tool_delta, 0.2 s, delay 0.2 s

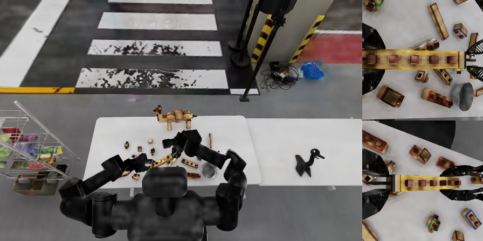R -22 1253 514, -26 96 -9, -33 0 94, 21. L -168 1348 464, 67 71 23, 33 1 -95, 31. Camera 1429, 1 85 53, 100 -2 0

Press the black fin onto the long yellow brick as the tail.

R499500489500499501501 L498500500500500500485
